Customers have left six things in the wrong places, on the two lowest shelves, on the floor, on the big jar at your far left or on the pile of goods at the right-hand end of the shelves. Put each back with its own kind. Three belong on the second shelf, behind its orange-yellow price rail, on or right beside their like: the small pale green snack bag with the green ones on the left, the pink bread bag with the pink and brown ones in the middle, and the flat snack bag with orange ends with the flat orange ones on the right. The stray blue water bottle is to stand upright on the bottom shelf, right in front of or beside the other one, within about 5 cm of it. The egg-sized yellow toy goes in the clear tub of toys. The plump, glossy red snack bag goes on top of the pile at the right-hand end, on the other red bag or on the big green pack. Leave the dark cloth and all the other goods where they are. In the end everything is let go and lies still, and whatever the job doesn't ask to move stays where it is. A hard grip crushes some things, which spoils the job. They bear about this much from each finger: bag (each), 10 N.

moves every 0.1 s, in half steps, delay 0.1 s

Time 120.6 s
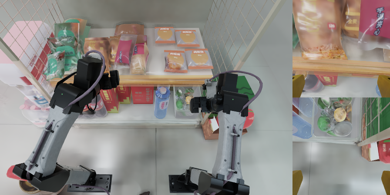C556 R561659341499587549600499504093 L450631366499554584599490507086

L397574400483462487500
L404576398483462487500
L408580399485464487500
L410580399485462487500
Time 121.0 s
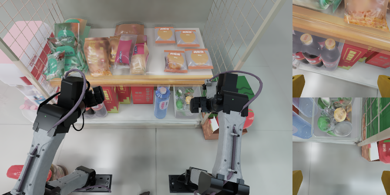C556 R561659341499587549600499504093 L434642349488561578596486526086

L412582397485462489500
L418584397485460489500
L422588398485458491500
L424590398487454493500
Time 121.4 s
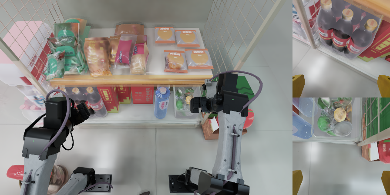C556 R561659341499587549600499504093 L416654330473568568585484550086

L426590396486452495500
L428590394486448497500
L432592394484446499500
L440590397482446501500
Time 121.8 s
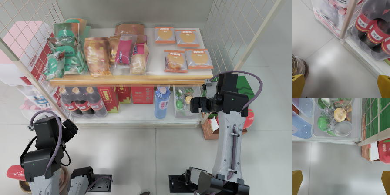C556 R561659341499587549600499504093 L401666312454571554565485575086

L444588399482446503500
L449584404484448505500
L453580410485450507500
L460572423488458505500
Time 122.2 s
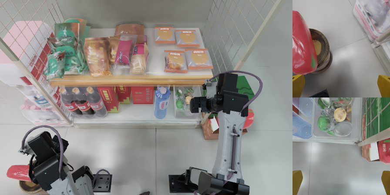C556 R561659341499587549600499504093 L390678294437572529534492594086

L465566431488464505500
L474558444490472503500
L480554452492478501500
L490540471494488500500
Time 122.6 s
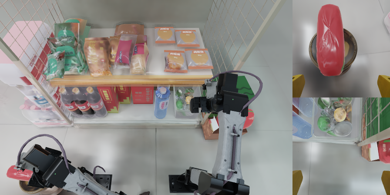C556 R561659341499587549600499504093 L383686282429570508509497600086

L501530488
L504522500
L504518500
L504518500
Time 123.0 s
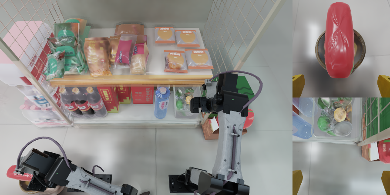C556 R561659341499587549600499504093 L382688279428570504505499600086

L504518500
L502514500
L502508498
L500504500
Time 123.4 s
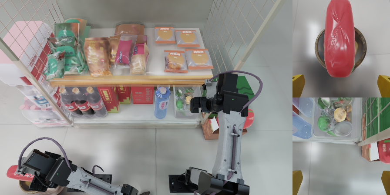C556 R561659341499587549600499504093 L382690279429570504505500600086

hold
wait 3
L482518499
L464534497
L452554498
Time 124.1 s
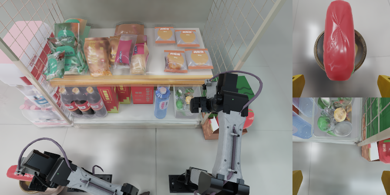C556 R561659341499587549600499504093 L380691279427568504504498600086

L450566504497506492500
L451570506497508490500
L453568506499506492500
L463556505498506494485
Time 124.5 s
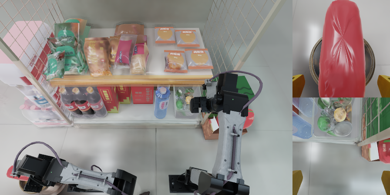C556 R561659341499587549600499504093 L369700279427568503503498600086

L473548506499504492485
L488528503498504494493
L496514500
L500506500
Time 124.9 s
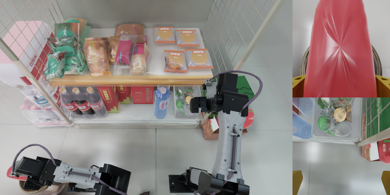C556 R561659341499587549600499504093 L365707280429570504504498600072

hold
hold
L500504500
hold
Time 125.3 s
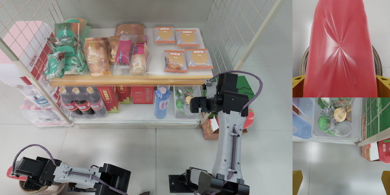C556 R561659341499587549600499504093 L365707280429570504505498600072

L500502498498500498484
L500500498500500500484
L500500500500500500492
hold
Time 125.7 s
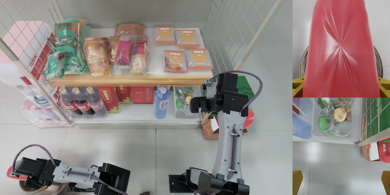C556 R561659341499587549600499504093 L365707280429571505505499600058

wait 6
L500498498500498500505
L500498498500498500505
hold
hold
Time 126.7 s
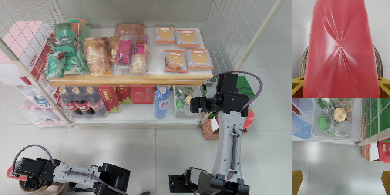C556 R561659341499587549600499504093 L365707280429571505505499600061

hold
hold
L500498500500500500493
L500498500500500500493
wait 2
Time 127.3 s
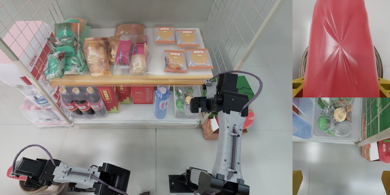C556 R561659341499587549600499504093 L365707280429571505505499600057

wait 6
L500486500
L502472502
L500454504
L496436504500500506500
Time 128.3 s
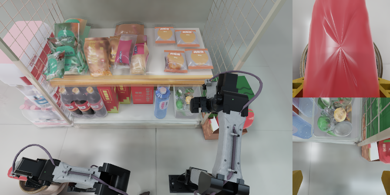C556 R561659341499587549600499504093 L366707280432573504505499600056

L488440505501500510500
L484454503501500512500
L488470503499500510500
L490476501499500508500
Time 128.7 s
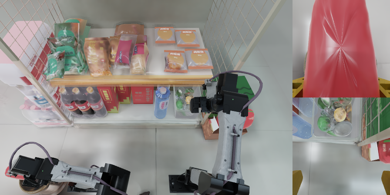C556 R561659341499587549600499504093 L367703280432573505505499600056

L490476501499500508500
L490476501499500508500
L492478501499500508500
L494484502
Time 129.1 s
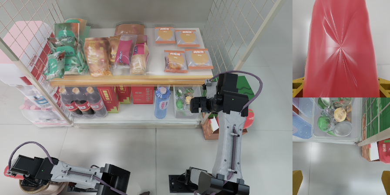C556 R561659341499587549600499504093 L366701280431572505505499600056

L496492500
L496494500
L496496500
L498496500
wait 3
L513498517498506500500
L528498532496514498500
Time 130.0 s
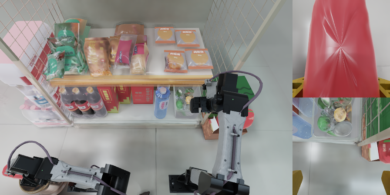C556 R561659341499587549600499504093 L366700281430571505506499600056

L548496548492524497500
L558498553490528497500
L562498555490532499500
L560498551490532499500
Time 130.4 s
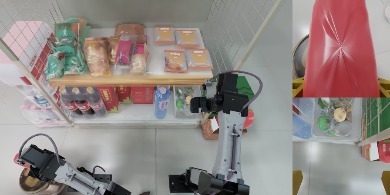C556 R561659341499587549600499504093 L374699291432572515525503597056

L561506543488530499500
L557508541488528499500
L559514539488528497500
L559520537488530497500
